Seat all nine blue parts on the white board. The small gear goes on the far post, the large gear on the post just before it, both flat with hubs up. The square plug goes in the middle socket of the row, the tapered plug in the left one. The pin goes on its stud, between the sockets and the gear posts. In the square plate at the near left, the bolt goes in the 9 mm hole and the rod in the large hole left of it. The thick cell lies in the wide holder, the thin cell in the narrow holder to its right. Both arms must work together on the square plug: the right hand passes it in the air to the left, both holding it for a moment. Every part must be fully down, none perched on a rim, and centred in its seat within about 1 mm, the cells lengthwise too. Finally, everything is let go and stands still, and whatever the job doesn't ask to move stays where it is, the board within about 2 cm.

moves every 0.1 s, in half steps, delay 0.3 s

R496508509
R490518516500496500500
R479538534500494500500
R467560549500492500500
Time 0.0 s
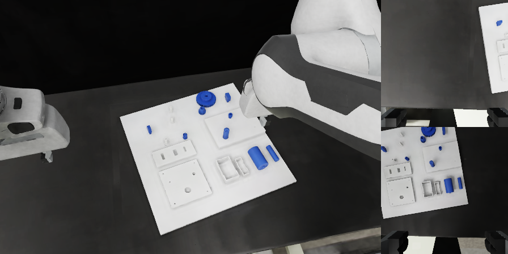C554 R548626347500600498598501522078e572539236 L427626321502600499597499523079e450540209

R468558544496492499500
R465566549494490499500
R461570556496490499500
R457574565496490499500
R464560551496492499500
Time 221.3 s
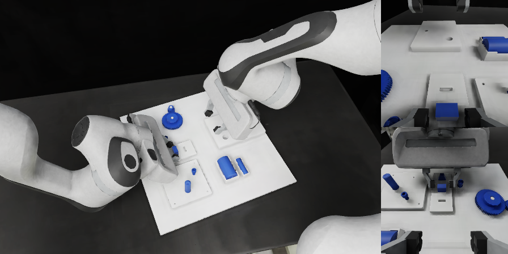C554 R514676381447582479462500593050e589556319 L490693369565572527538500407035e399585303

R520448509500500500516 L470464486
R535422515 L457448481
R551402519 L442422469
R561394520 L432404458
R550414513 L438410453497504505500
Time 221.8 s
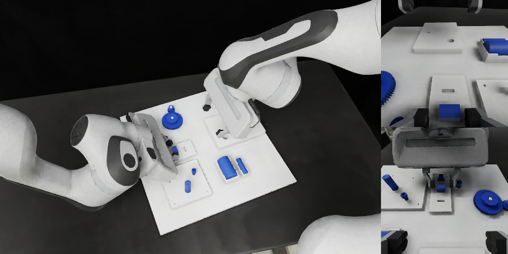C554 R515675382446582480463499593078e590555318 L490691369565571528539501408035e398584301

R536438505 L446428453496504507500
R521458497 L460450453494504507500
R512470493496496499500 L473464458492504506500
R510474494 L483474463492502506500
R510476494 L486480467492502506500
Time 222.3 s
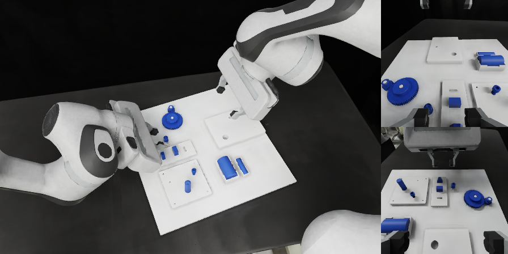C554 R523662386446582481464498593076e590549309 L481676368566569530539502408035e391576290

R507478496 L485482469493500504540
R507480496 L483482471493500504540
R505482495 L481482470491500504529
R505482495 L481482470490500506508
R505482495 L483488471490500506500
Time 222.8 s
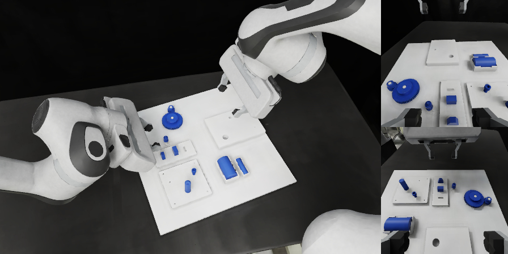C554 R524660386447582481464498593076e589548308 L479672366566569529538503407060e389572285

R505482495 L486492474492498506500
R505482495 L490496473492498506500
R505484497 L492498473492498506500
R504488499 L492498475493498504500
R502494499 L491498477493498504500
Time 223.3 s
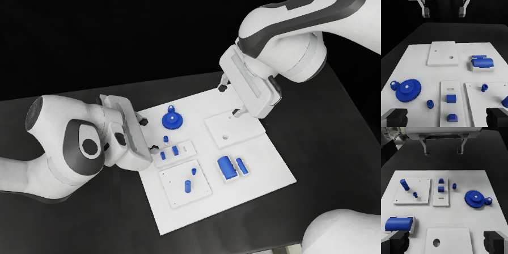C554 R524660386447582480463498593076e589548308 L477669366567569529538503407077e388571282

L491498477493498504500
L491498477493498504500
L491498477493498504500
L491498477493498504500
L493498480493500504500
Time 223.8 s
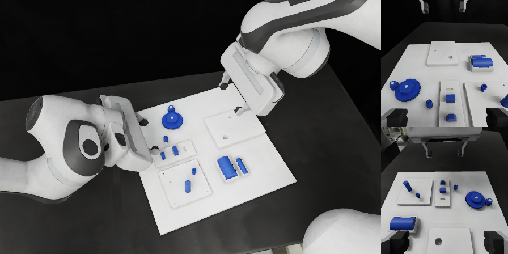C554 R525658386447582479462499593076e589547306 L477669365566569529538503407077e388570282

L493500486495500505500
L496500493
hold
hold
hold
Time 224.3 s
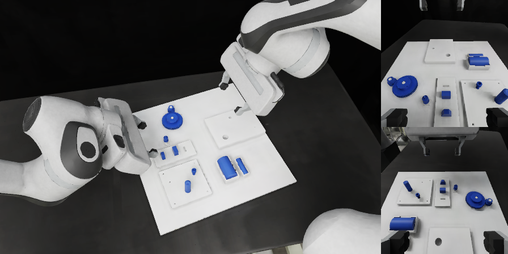C554 R525658386447582479462499593076e589547306 L476669363565571527538500408077e389568280

hold
hold
hold
hold
hold
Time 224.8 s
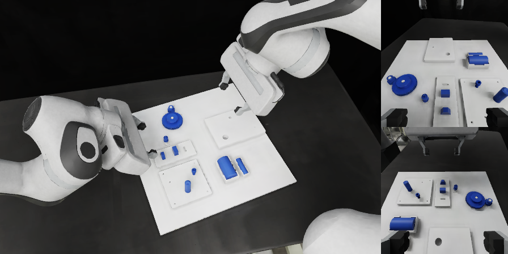C554 R525658386447582479462499593076e589547306 L476669362565571527538500408077e390567280

hold
hold
hold
hold
hold
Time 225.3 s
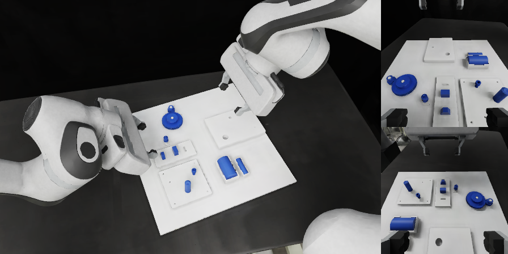C554 R525658386447582479462500593076e589547306 L476669362565571527538500408077e390567280

hold
hold
hold
hold
hold
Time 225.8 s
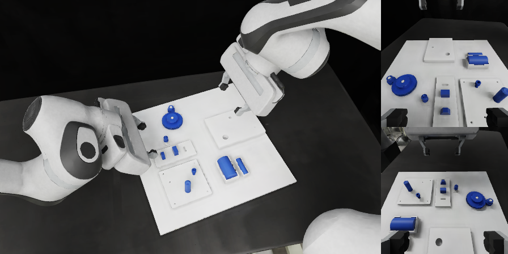C554 R525658385447582479462500593076e589547306 L476669362565571527538500408077e390567280

done
